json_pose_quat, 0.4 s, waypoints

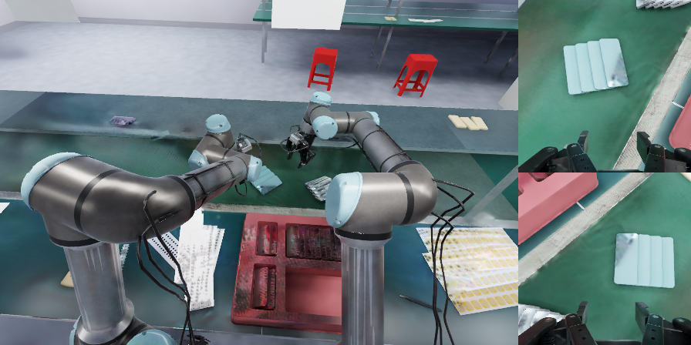R 750 -43 144, -6 22 -97, 69 72 11, 61. L 645 196 138, 17 -15 -97, -85 -52 -6, 62. Camera -69 62 895, 70 5 -71, 7 -100 1
{"right": {"position": [0.750, -0.043, 0.144], "rotation": [0.070, -0.367, -0.923, -0.089], "gripper": 0.061}, "left": {"position": [0.645, 0.196, 0.138], "rotation": [0.025, 0.865, -0.489, 0.110], "gripper": 0.062}}

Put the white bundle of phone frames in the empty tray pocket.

{"right": {"position": [0.826, 0.023, 0.081], "rotation": [0.099, -0.397, -0.908, -0.093]}, "left": {"position": [0.702, 0.161, 0.080], "rotation": [0.055, 0.904, -0.409, 0.116], "gripper": 0.061}}
